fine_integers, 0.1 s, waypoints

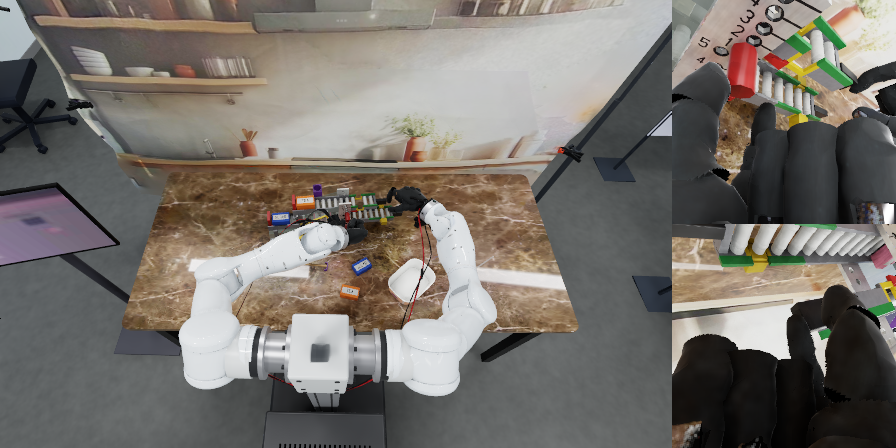R 598 -210 172, -5 91 -42, -100 -6 0, 21, tips 11 -128 205, 18 -157 188, -24 -127 100, -12 -128 91, 9 -120 81. L 533 -69 152, 86 19 -48, 7 -96 -26, 33, tips -27 122 204, -15 159 196, -28 125 101, -16 123 93, 2 118 87. Camera -164 -33 1264, 53 1 -85, 3 -100 0
59844,-21050,17210,-15693,14788,10056,2114,1053,-12759,20538,1751,-15701,18840,-2423,-12686,9980,-1246,-12846,9126,869,-12002,8149,53262,-6944,15221,-24991,1015,-14331,3268,-2698,12209,20394,-1528,15878,19579,-2839,12537,10057,-1625,12260,9284,235,11770,8653

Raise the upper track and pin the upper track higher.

59856,-21450,17410,-15687,14761,10115,3221,695,-12342,20748,1512,-16211,19169,-2423,-12686,9980,-1246,-12846,9125,869,-12002,8149,53257,-6728,15009,-25003,947,-14310,3568,-2641,12258,20379,-1517,15858,19569,-2839,12537,10057,-1626,12262,9283,232,11774,8648
